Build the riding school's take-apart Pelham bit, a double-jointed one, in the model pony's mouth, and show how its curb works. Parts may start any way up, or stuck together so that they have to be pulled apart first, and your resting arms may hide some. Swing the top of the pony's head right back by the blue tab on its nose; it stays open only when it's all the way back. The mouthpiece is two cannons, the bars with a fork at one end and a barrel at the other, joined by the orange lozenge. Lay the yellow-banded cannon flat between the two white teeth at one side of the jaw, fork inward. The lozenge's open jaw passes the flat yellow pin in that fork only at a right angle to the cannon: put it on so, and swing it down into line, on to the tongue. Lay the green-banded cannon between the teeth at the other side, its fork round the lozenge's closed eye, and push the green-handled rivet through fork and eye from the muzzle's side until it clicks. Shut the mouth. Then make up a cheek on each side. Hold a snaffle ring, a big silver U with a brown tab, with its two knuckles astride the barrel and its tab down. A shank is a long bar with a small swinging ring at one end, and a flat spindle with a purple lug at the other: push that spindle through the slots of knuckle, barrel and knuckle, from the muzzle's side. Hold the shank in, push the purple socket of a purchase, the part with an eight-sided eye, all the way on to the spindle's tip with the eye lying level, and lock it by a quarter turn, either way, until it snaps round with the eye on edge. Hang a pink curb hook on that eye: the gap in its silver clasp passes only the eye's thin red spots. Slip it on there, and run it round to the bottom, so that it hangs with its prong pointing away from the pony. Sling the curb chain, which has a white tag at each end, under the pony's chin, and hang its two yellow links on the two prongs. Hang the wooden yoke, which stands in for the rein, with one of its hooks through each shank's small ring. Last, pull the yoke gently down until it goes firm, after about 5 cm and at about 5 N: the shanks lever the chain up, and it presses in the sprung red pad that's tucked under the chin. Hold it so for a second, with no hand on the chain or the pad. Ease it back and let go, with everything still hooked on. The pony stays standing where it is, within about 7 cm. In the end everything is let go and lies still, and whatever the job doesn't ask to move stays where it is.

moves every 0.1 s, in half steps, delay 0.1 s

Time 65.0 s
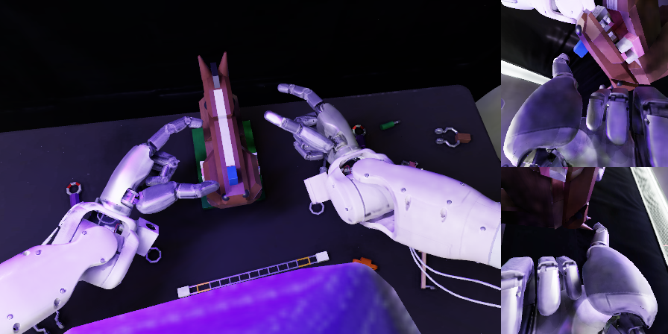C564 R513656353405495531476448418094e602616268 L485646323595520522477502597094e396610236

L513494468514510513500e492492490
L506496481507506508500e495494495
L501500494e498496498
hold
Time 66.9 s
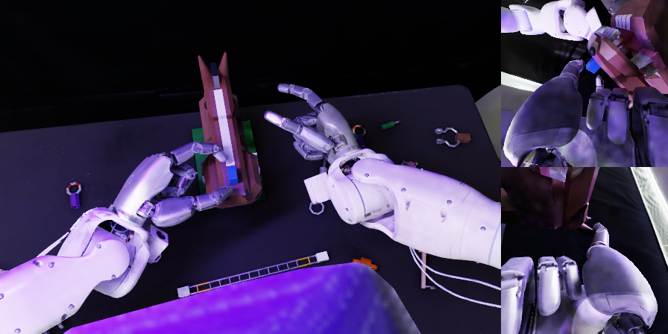C564 R513656353405495531476448418094e602616268 L492646317595526518484492598039e397609237

L508504502
L504502499
L504502501500500500490e501510494
L506502501500500500490e503512497
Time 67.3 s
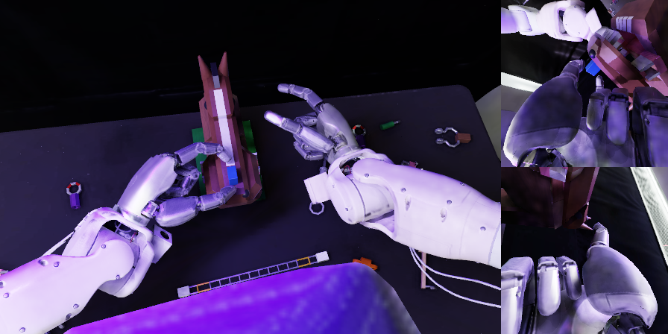C564 R513656353405495531476448418094e602616268 L493647318595526518484492598039e397610238

L506502499
L506500501
L506502501
L506502501
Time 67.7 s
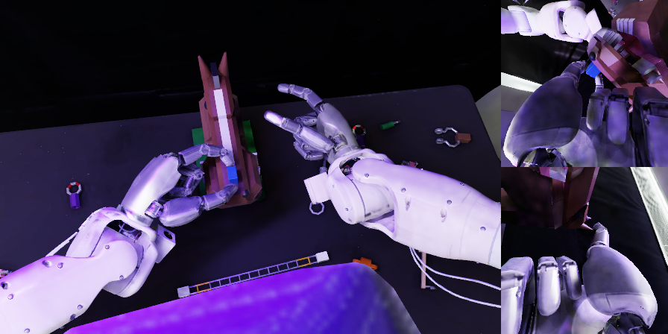C564 R513656353405495531476448418094e602616268 L494647318595526517484492598029e398612238

L506502501
hold
hold
hold
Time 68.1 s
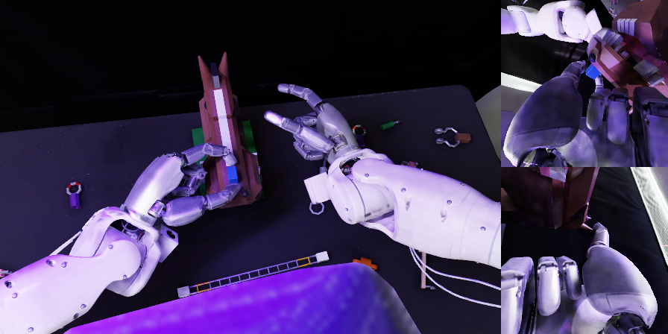C564 R513656353405495531476448418094e602616268 L495647318595526518484492598029e399612238

hold
L500500500500500500490
L500500500500500500490
hold
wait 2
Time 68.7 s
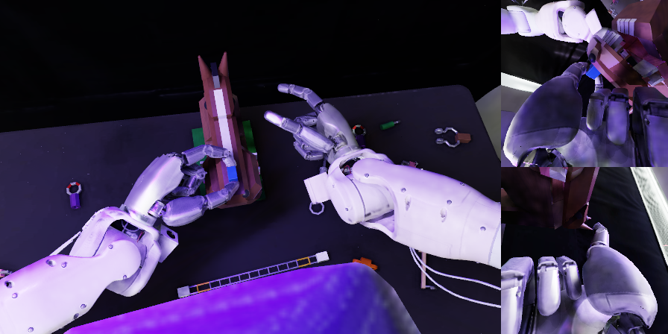C564 R513656353405495531476448418094e602616268 L495647318595526518484492598020e398612238

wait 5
L499486506490500498500
L498472510482500496500
L497466514480500496500
L497466516481500494500
L496466518481500494500
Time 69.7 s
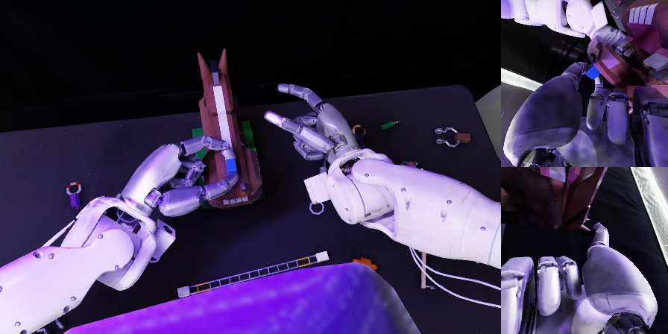C564 R513656353405495531476448418094e602616268 L495644319595526514484504599020e397609238

L496466518481500494500
L496466520483498494500
L495468521483498494500
L495468523483498494500
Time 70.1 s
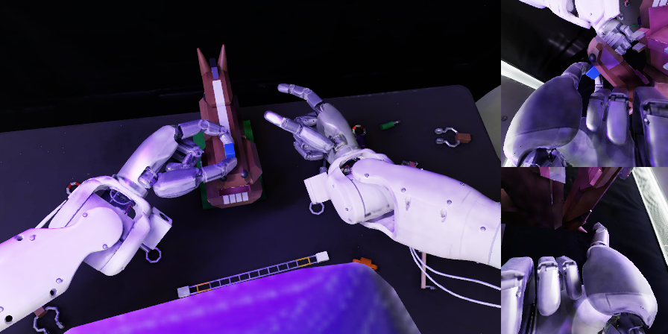C564 R513656353405495531476448418094e602616268 L495637323597523510485522596020e397606239

L495468523483498494500
L494468525483498494500
L494470525483498494500
L494472527485498495500
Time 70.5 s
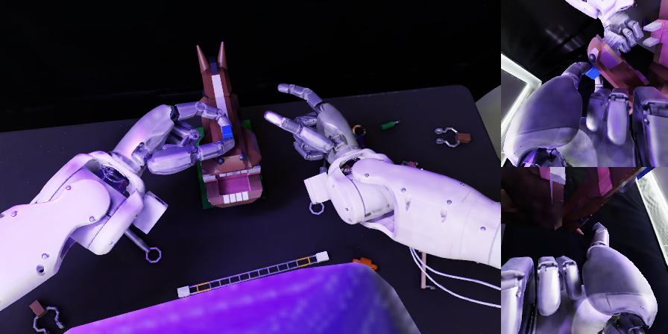C564 R513656353405495531476448418094e602616268 L494631328598521507486536592020e397603240

L494472527484498497500
L494474529482498496500
L494474529483498494500
L494476529485498495500
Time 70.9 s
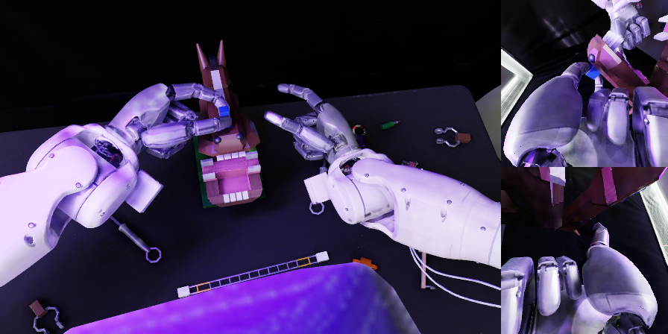C564 R513656353405495531476448418094e602616268 L493626333598518505487549586020e398601243

L493478531485498495500
L494480529487498495500
L494484527486498497500
L495488521490498498500
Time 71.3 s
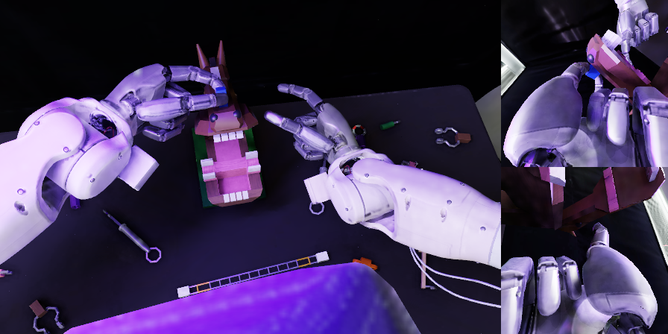C564 R513656353405495531476448418094e602616268 L492622338599516503488558580020e400600246

L495488521490498498500
L494488525488498497500
L495490521490498498500
L495492521490498498500
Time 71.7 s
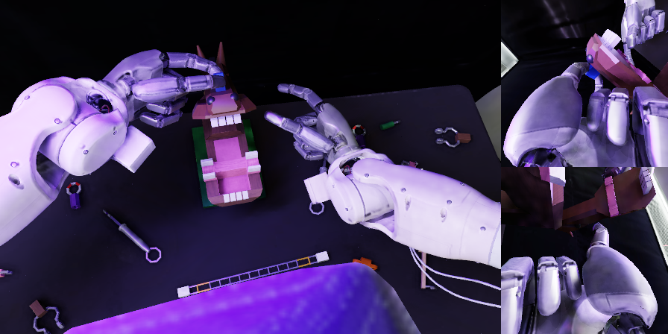C564 R513656353405495531476448418094e602616268 L491619343599514503489566574020e402598250

L496492526489498495500
L495494521491498496500
L495494521490498498500
L494494525488498497500e514478519
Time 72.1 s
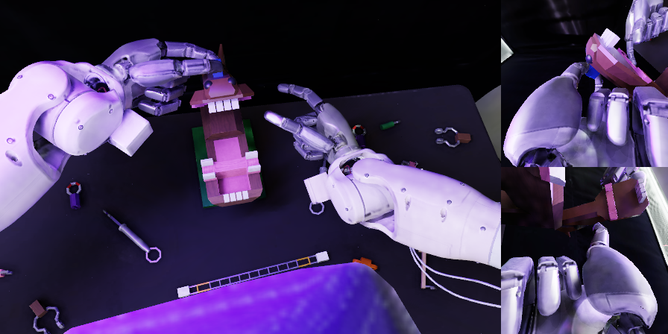C564 R513656353405495531476448418094e602616268 L491618347599511503490571569020e405598252

L495496521490498498500e511476515
L495496521492498500500
L496496526488498499500
L497498522490498498500
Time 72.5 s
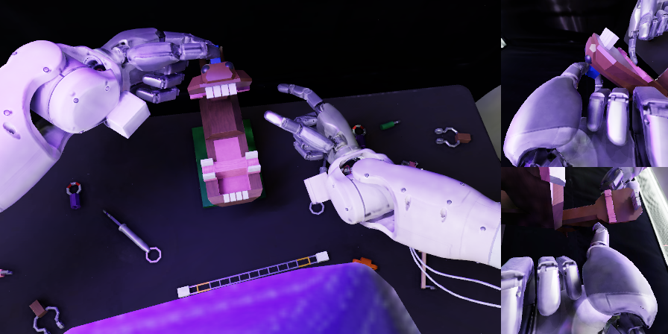C564 R513656353405495531476448418094e602616268 L490617352599510503491577563020e408594256

L497498522492498498500
L497498524490498498500e519476518
L497500522490498498500e517472516
L498500520492500498500
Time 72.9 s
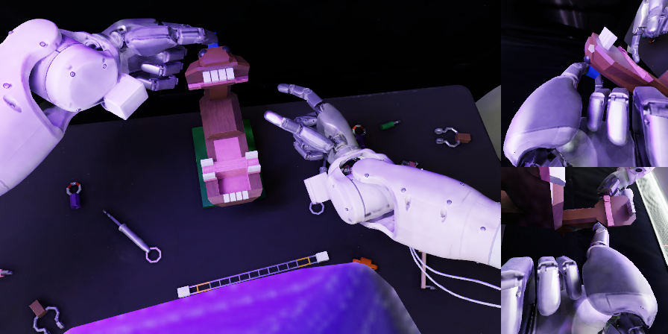C564 R513656353405495531476448418094e602616268 L489616357600508503492582556020e411592259

L498502518492500498500
L498502518494498499500
L499502514494498501500e516482512
L499502512494500501500e516476512
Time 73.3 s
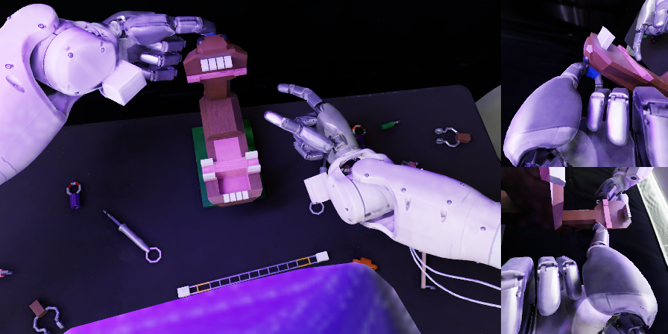C564 R513656353405495531476448418094e602616268 L488616361600507503493585552020e415590262

L497502512494500499500
L499502512
L499502512496500499500
L500502510496500501500e514484509
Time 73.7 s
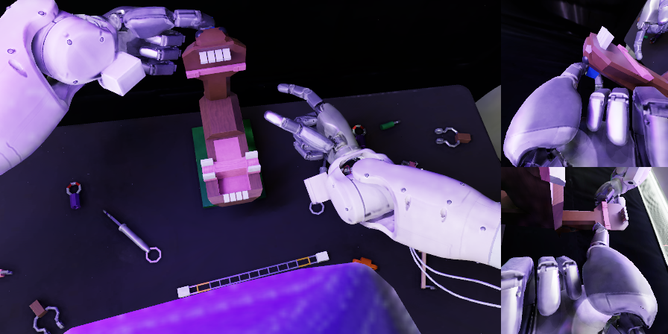C564 R513656353405495531476448418094e602616268 L488616364600506503493588548020e419587264

L500502508496498499500e513480507
L499502506
L499502506
L501502506498500502500
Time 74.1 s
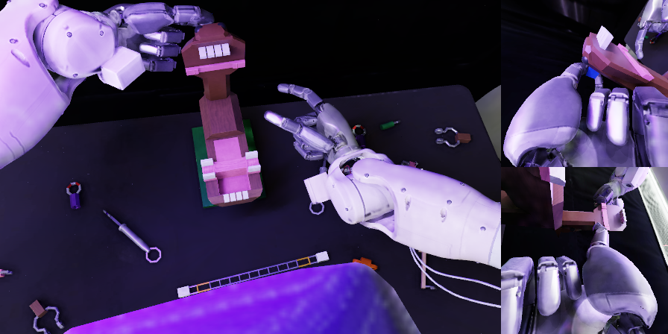C564 R513656353405495531476448418094e602616268 L487616366600505504493589545020e422585266

L501502506496500501500
L501502506e515486507
L501504506496500499500e515482507
L499502506
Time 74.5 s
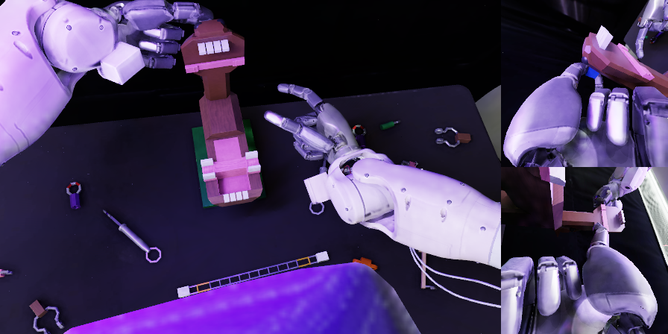C564 R513656353405495531476448418094e602616268 L487616367600505504493590543020e424584267

L501502504
L501504506498500500500
L501504506496500499500
L501502506
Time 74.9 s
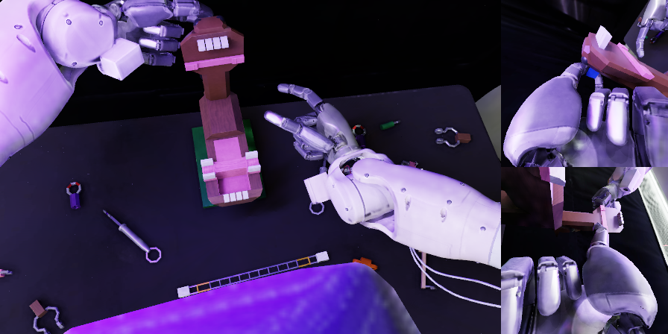C564 R513656353405495531476448418094e602616268 L487616369600505504494591542020e427584268

L499502504e513486505
Le508484502
hold
hold
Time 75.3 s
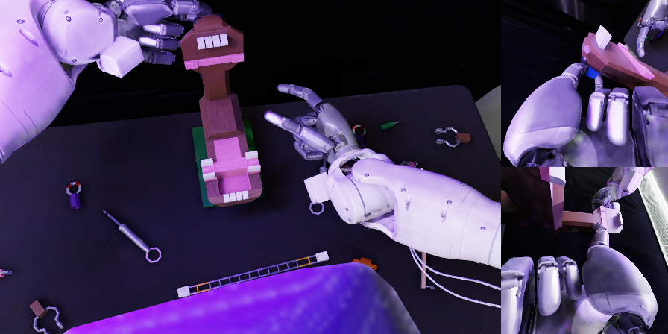C564 R513656353405495531476448418094e602616268 L487617369600505504494591541020e429582269

hold
L502502500498500500514
L502502500498500500514
L502500498500500500506
hold
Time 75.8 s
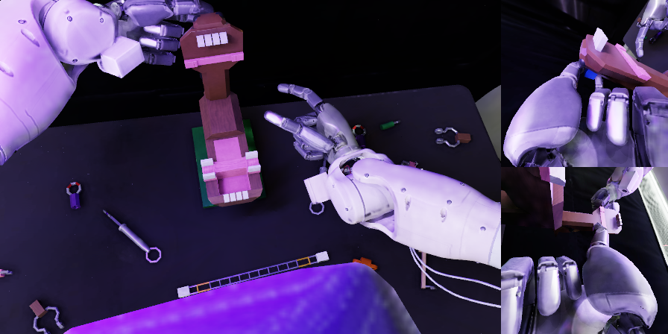C564 R513656353405495531476448418094e602616268 L487617369600505504494591540029e429582269

hold
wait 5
L494500501
L490500500
L490500500
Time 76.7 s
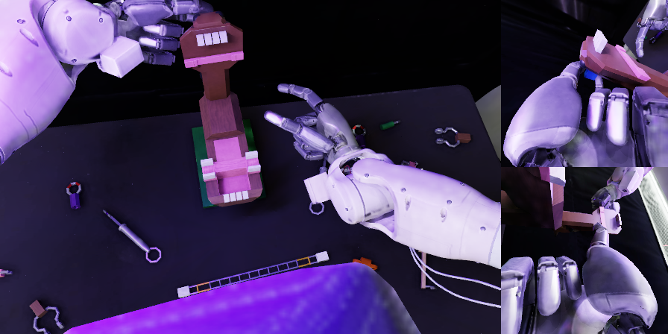C564 R513656353405495531476448418094e602616268 L487617369600505504494591540029e429582269

L490500500
L490500500
L492500500e502486500
L494500501e504484501
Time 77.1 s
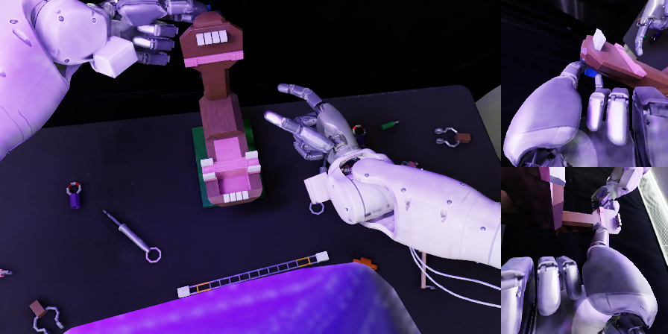C564 R513656353405495531476448418094e602616268 L485617369600505504494591540029e428582269

L496496499
L494498499
L492498500
L492500500
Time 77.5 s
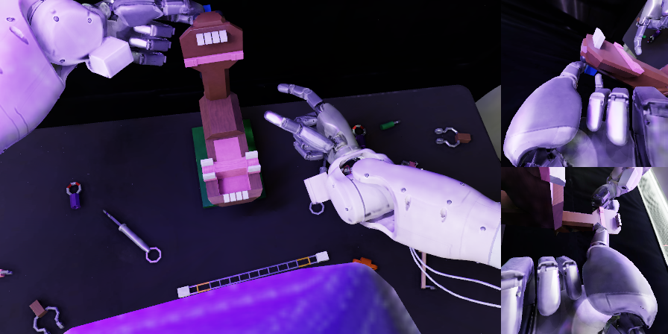C564 R513656353405495531476448418094e602616268 L483617369600505504494591540029e428580269

L492500500
L494500501e504488501
L494500501e506486501
L494498501
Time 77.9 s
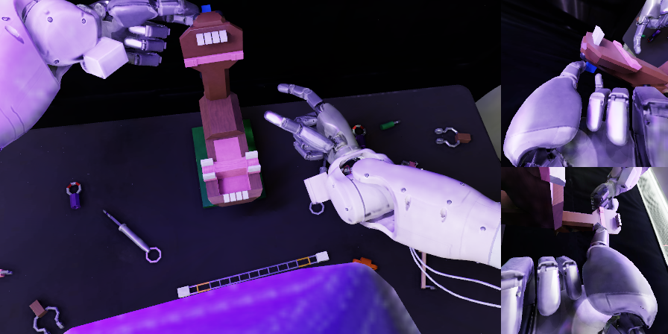C564 R513656353405495531476448418094e602616268 L481617369600505504494591540029e428580269

L496498501
hold
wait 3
L498502500e496498499
L494510499501498504500e495498497
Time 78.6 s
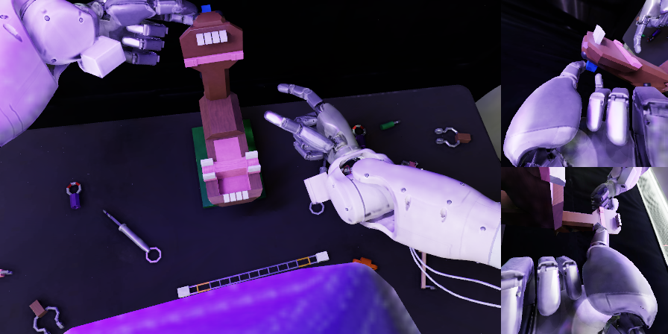C564 R513656353405495531476448418094e602616268 L481617369600505504494591540029e429579269

L490518500504498509500e493498496
L484526501507500514500e493500496
L480534500508500518500e489502495
L476542497510498521500e485500493
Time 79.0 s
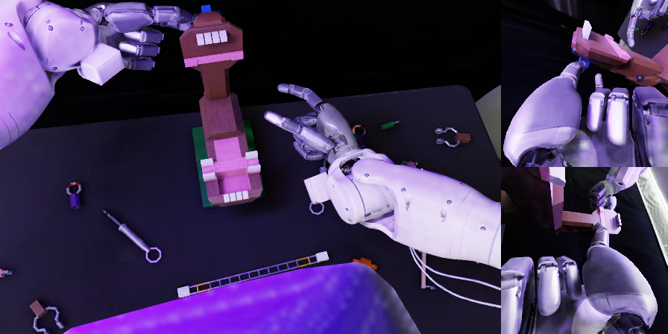C564 R513656353405495531476448418094e602616268 L478622369599514505486589544029e427579268

L472544496513500523500e483498492
L468546495515504526500e485500493
L467548491516506528500e483502492
L468550489520508531500e480500489
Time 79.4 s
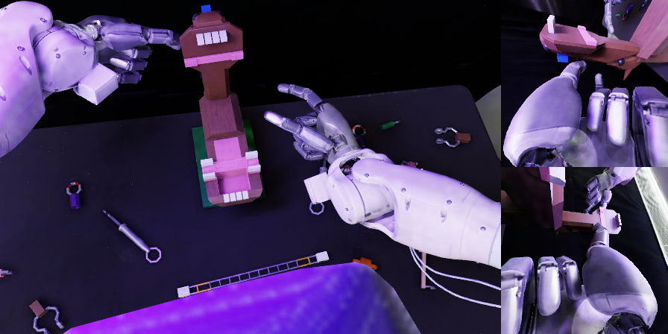C564 R513656353405495531476448418094e602616268 L472632368595532505471579553029e424579267

L468548487522512531500e480500489
L469548481524516532500e478502489
L473546476524520530500e476500487
L478544471524524530500e478500487
